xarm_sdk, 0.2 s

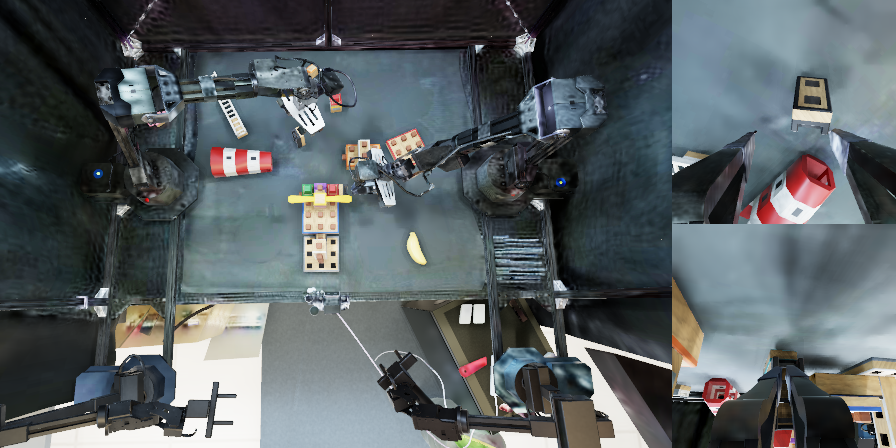R -30 -65 44, -13 70 -70, -98 -19 -1, 2. L 142 88 102, 8 11 -99, -82 -56 -13, 48. Camera -310 -5 1035, 19 -1 -98, -1 -100 1
right.set_servo_cartesian([-30.4, -65.5, 44.4, -179.4, 45.6, -78.4])
right.set_gripper_position(32)
left.set_servo_cartesian([142.0, 87.6, 102.4, -172.7, 2.7, -55.0])
left.set_gripper_position(631)

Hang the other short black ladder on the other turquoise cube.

right.set_servo_cartesian([-30.5, -65.5, 44.4, -179.4, 45.6, -78.4])
right.set_gripper_position(26)
left.set_servo_cartesian([138.7, 94.4, 108.4, -173.2, -8.8, -55.9])
left.set_gripper_position(632)
